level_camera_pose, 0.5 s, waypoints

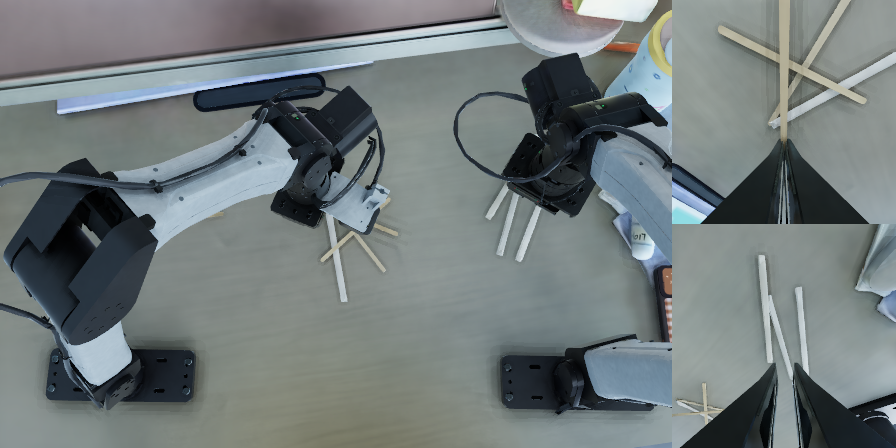R 250 782 246, 2 100 6, 84 2 -54, 19. L -48 826 249, 4 100 4, -39 5 -92, 4. Camera 856, -2 97 25, 100 2 0
R563696311502600506584502446019 L488706312504600504461505408004

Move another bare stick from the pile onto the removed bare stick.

L489702313507600507461509408000
